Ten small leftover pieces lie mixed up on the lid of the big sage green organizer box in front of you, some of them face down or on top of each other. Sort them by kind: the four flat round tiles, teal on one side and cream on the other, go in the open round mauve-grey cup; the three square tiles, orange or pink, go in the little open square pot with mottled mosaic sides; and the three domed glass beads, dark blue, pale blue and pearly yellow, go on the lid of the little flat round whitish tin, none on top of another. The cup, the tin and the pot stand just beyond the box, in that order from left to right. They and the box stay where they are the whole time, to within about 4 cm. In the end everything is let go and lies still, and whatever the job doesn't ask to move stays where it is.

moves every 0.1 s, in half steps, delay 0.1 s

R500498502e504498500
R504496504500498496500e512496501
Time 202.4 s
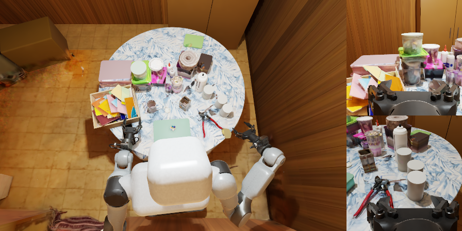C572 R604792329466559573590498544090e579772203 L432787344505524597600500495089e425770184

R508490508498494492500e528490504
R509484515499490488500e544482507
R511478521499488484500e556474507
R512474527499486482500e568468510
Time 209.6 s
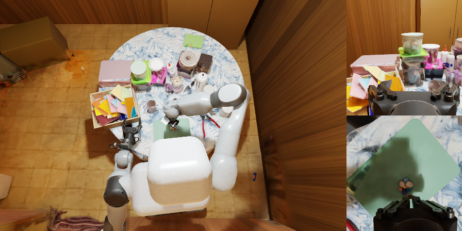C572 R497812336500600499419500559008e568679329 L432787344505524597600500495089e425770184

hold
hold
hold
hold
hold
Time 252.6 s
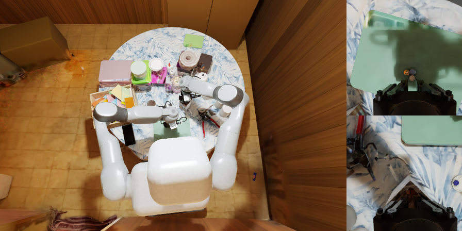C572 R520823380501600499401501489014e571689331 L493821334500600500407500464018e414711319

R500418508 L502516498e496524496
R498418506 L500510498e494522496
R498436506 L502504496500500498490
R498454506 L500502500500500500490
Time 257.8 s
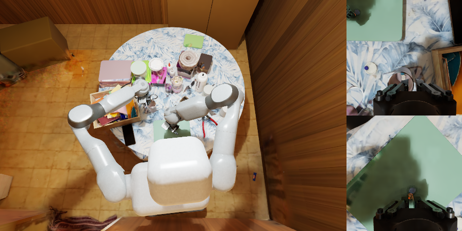C572 R497825332500600500422500562012e563684332 L450804367500600500401500489016e391698307

R500490500 L464494398
R500480500 L474496392
R498454504 L486500391
R495432510 L488500395
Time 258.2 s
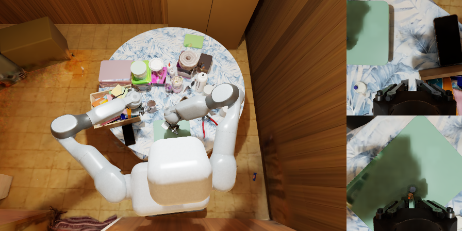C572 R497822331500600499422501562012e563682331 L442803348500600500401500489016e377696295

R490438525e503448484 L493500419
R490458533e495462488 L497500446
R497482524 L498498474
R500494508 L499500490e493508490
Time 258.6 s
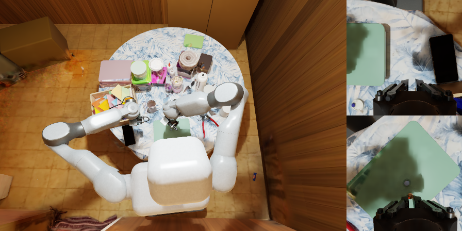C572 R496812336500600499422500562012e564674329 L441803334500600500400500490016e371696288

hold
hold
hold
hold
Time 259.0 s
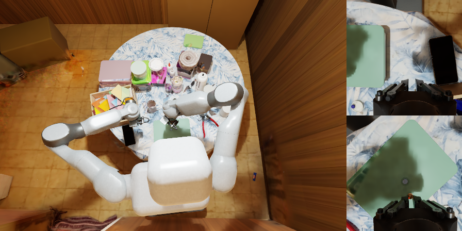C572 R496812336500600499422500562012e564674329 L441803333500600500400500490016e371697287

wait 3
R493506520
R488512541500496500500
R477522577502494500500
R472530599502494500500
R467536612502494500500e463560522
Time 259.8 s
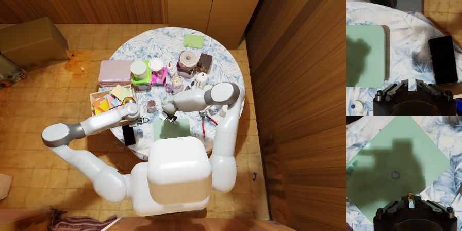C572 R493814346499600499420500560012e560677330 L441803333500600500400500490016e371697287

R467538614500494498500e461570522
R469552590500496500500
R472566572500496502500
R486574533
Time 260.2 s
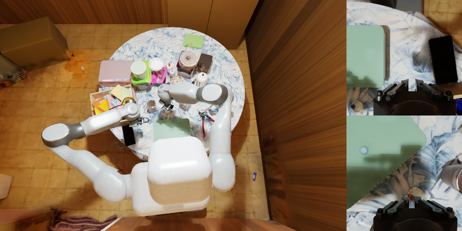C572 R487822367500600500417500556012e552688334 L441803333500600500400500490016e371697287

R497574510e494574508
R498558494e506564504
R497544490
R500524498
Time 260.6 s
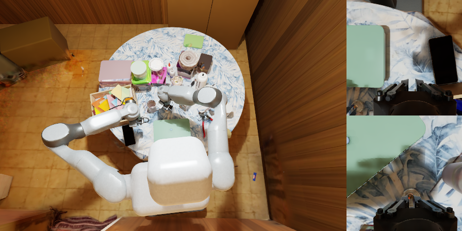C572 R486834370500600499416500555012e550700335 L441803333500600500400500490016e371697287

R500512500
R498506502502500500507e514524499
R498506500502500500507e516528499
R496506494498502502505
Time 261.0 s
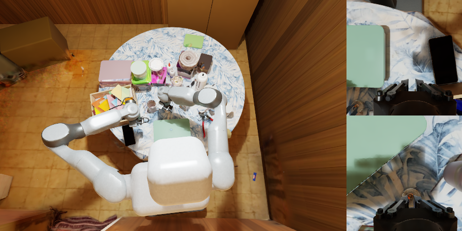C572 R486836371500600500416500555014e550703335 L441803333500600500400500490016e371697287

R500504496
hold
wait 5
R500486500
R500472500
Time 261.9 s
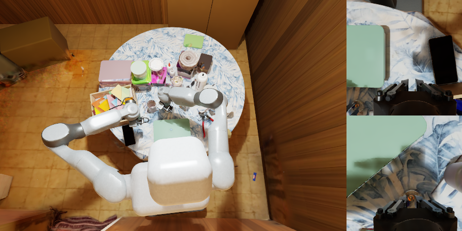C572 R486836370500600499417500555017e552705335 L441803333500600500400500490016e371697287

R498436502
R498410502
R503412480502488500500e542452495
R509430454502476500500e551458491
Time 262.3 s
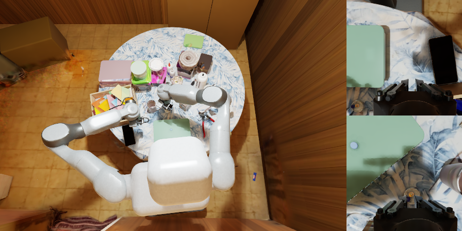C572 R486824368500600499416501554017e555698335 L441803333500600500400500490016e371697287

R515462417500460502500
R520480401500448502500
R527490389498446500500
R527492387500446498500
